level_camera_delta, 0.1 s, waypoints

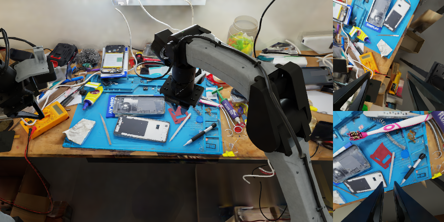R 35 617 501, -2 100 6, 89 5 -45, 23. L -316 510 434, 32 94 13, 41 -1 -91, 77. Camera 703, 0 78 62, 100 1 0

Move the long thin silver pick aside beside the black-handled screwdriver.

R499525486492503497499 L500500500500500500501
